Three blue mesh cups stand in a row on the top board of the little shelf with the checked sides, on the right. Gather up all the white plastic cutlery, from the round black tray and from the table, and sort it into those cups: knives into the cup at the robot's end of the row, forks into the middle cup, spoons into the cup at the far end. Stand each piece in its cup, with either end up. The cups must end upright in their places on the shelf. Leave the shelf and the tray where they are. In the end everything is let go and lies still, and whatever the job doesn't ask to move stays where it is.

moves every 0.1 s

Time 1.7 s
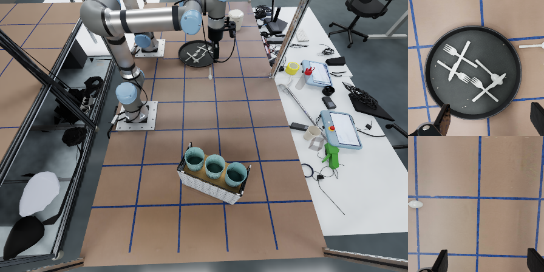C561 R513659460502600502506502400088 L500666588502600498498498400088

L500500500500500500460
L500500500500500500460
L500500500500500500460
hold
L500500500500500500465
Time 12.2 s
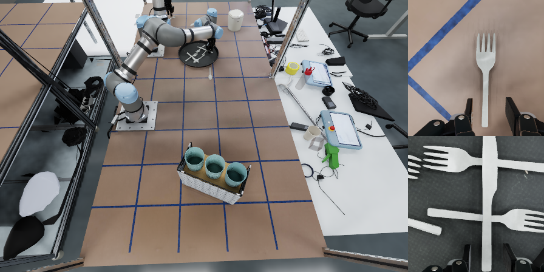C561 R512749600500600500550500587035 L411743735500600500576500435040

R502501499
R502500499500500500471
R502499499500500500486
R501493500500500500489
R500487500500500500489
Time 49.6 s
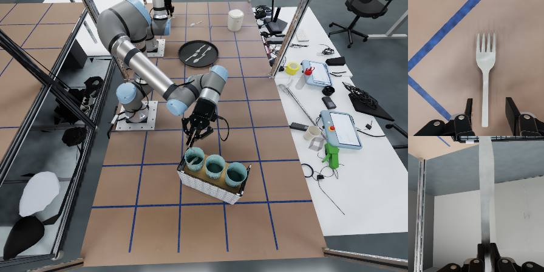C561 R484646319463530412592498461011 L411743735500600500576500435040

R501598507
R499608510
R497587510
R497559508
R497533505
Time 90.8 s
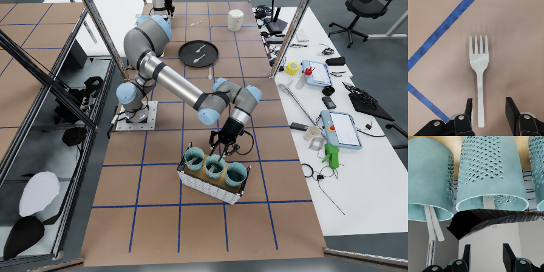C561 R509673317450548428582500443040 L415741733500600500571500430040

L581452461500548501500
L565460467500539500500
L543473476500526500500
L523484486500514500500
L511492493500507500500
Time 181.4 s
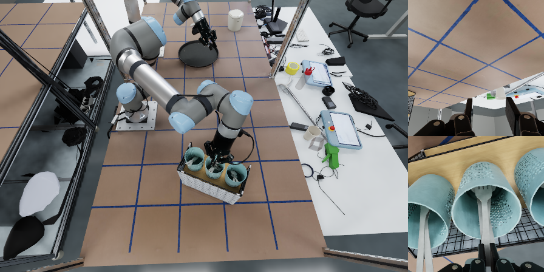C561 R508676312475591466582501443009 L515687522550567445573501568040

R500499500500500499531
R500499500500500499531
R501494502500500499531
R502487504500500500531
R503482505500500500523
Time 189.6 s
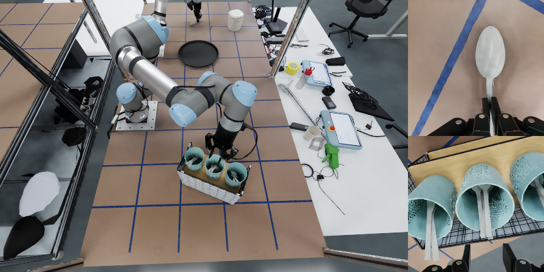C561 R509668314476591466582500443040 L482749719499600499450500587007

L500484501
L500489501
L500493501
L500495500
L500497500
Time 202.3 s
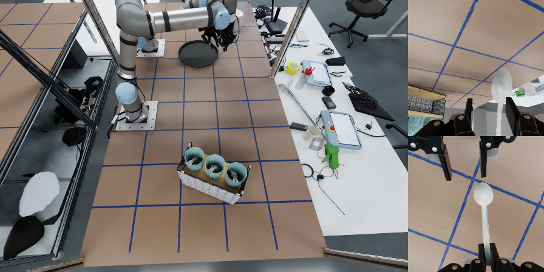C561 R534677503502600498592499539009 L518686523534567434588501547040

R557486413497511498491
R569481374495515498491
R552485399496512498491
R562480354494517498491
R546484383496513499491
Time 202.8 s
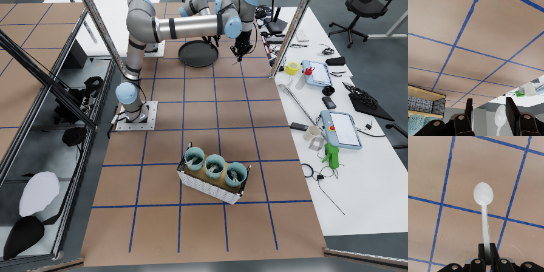C561 R553672470504600493597498526009 L518686523534567434588501547040

R550479335494518499491
R536483369495514499491
R525488400496511499491
R521483359495515499491
R514487389496512499491
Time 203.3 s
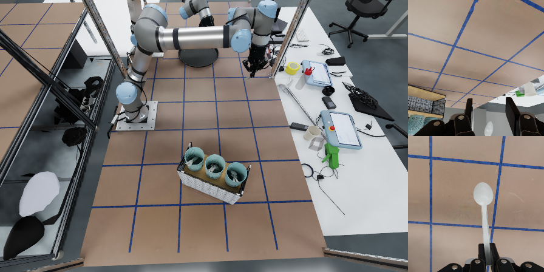C561 R565667432503599488599498511009 L518686523534567434588501547040

R508480330494518500491
R503484363495514500491
R500488395496511500491
R488484357495515501491
R488488388496511501491
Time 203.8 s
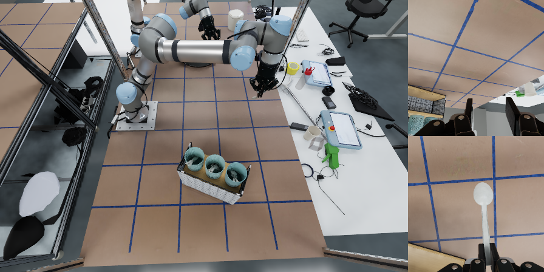C561 R567662392502598483600498497009 L518686523534567434588501547040

R470482337494517501491
R473486370496513501491
R477489402497510501491
R460486374496513502491
R468489404497510501491
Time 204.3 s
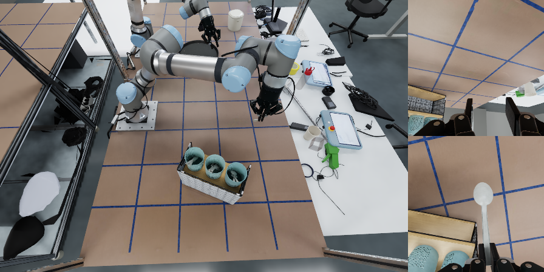C561 R560658354498598478599498484009 L518686523534567434588501547040

R446485368495515502491
R455488396496512502491
R439486378496514502491
R451490408497511502491
R441489401497512502491
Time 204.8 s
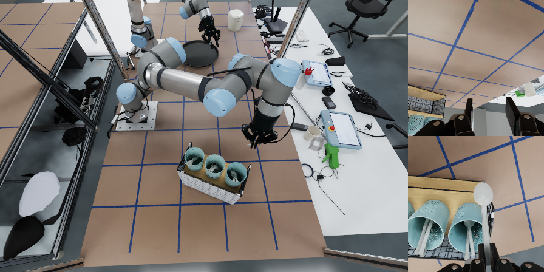C561 R546654320493597475596499471009 L518686523534567434588501547040

R440490407497511502491
R446491421497510502491
R460494444498507502491
R475497466499504501491
R486499482
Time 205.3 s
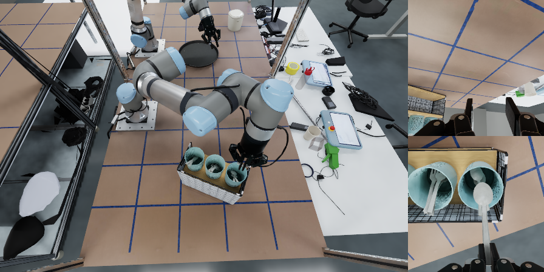C561 R532651299489596473593500462009 L518686523534567434588501547040

R493500491
R497500495
R499500498
hold
hold
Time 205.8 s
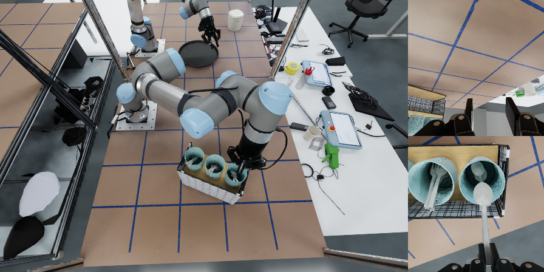C561 R531651297489596473592500462009 L518686523534567434588501547040

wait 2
R502506500499500501491
R506519501497500502491
R511539503494500503491
R513557508491500504491
R512567513489500504491
R508570518489500504491
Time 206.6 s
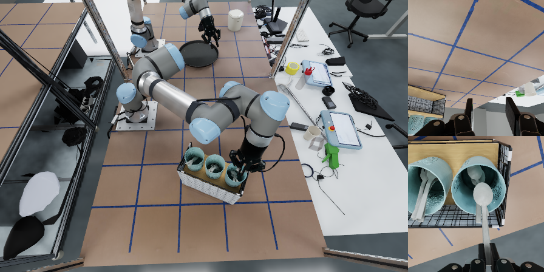C561 R534664298486594468592501462009 L518686523534567434588501547040

R504559518491500503491
R501541515493500502491
R500523510496500501491
R500511506
R500504504
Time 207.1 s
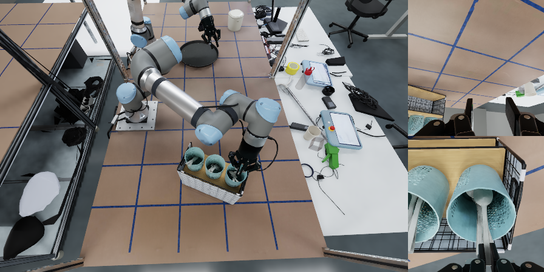C561 R534677302484591462592501462009 L518686523534567434588501547040

R500500502
R500498502
R500498501
R500498501
hold
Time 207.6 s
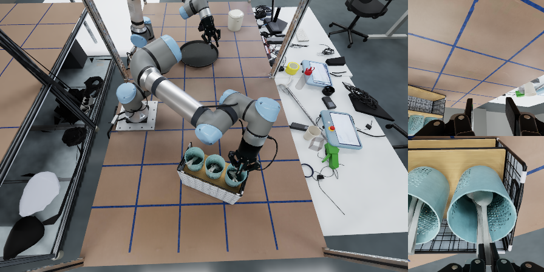C561 R534677302484591461592500462009 L518686523534567434588501547040

hold
hold
hold
R500500499500500500531
R500500499500500500531
R501495503501500500531
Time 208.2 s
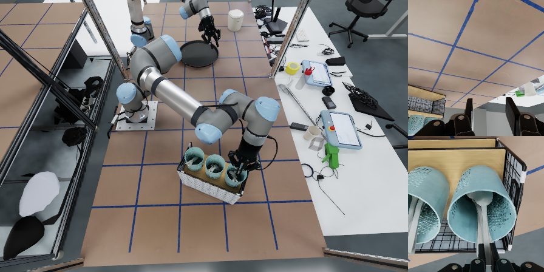C561 R534676302484591461592500462013 L518686523534567434588501547040

R503490506502500499531
R504486509503500499523
R505483512504500498508
R506482513504500498500
R505486511504500499500
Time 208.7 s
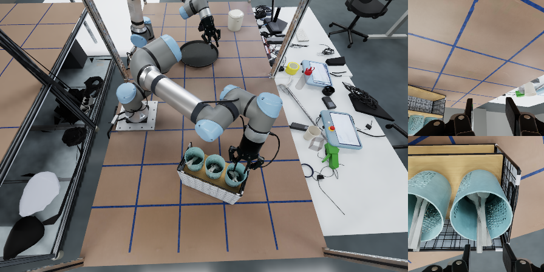C561 R535672305485592464592500462040 L518686523534567434588501547040

R505485511504500499500
R505484512504500499500
R506484512504500498500
R506484513505500498500
R506483513505500498500
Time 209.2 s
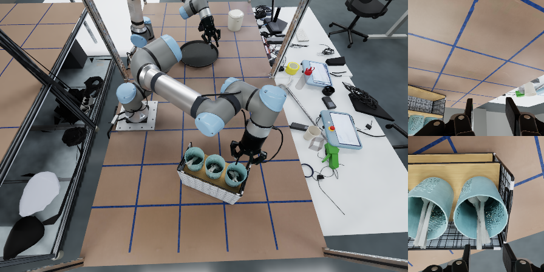C561 R537667308487594468592500462040 L518686523534567434588501547040

R505487511504500499500
R504492508
R503496505
R502500503
R501501501
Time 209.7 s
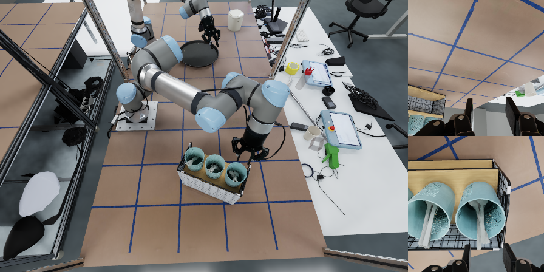C561 R538663311487595470592500462040 L518686523534567434588501547040

R501502500
R500502500
hold
hold
hold
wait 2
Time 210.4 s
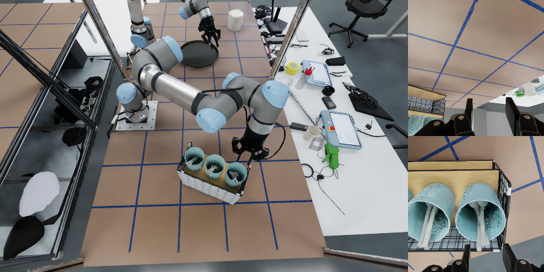C561 R538664311487595471592501462040 L518686523534567434588501547040

hold
hold
hold
hold
hold
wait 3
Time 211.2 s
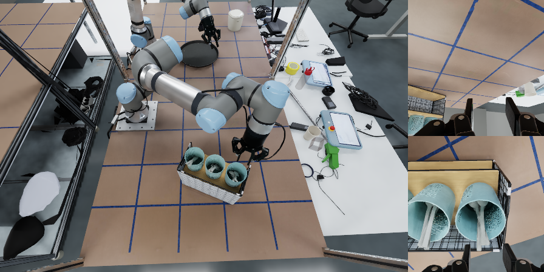C561 R538664311487595470592501462040 L518686523534567434588501547040

hold
hold
hold
hold
hold
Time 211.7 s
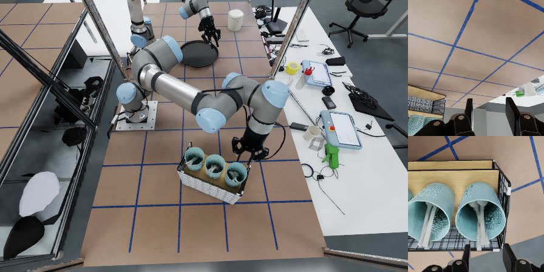C561 R538664311487595470592500462040 L518686523534567434588501547040

hold
hold
hold
hold
hold
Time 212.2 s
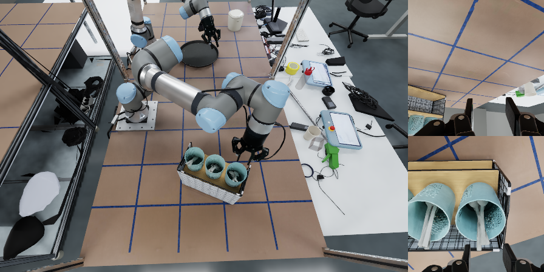C561 R538664311487595470592500462040 L518686523534567434588501547040

done
